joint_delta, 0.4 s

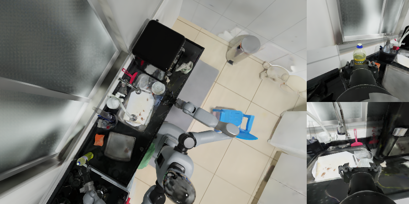R joints -148 50 90 134 72 -22 2, 321 -465 215, 82 -5 -57, -11 -99 -7, 101. L joints 125 13 -62 -82 -89 -7 31, 632 383 283, 77 -54 -34, -58 -82 0, 54. Camera 310 -274 1572, 4 -7 -100, -87 -50 0

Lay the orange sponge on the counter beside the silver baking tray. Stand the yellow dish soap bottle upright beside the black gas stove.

R491484495492506515548501 L527516502521484477506459
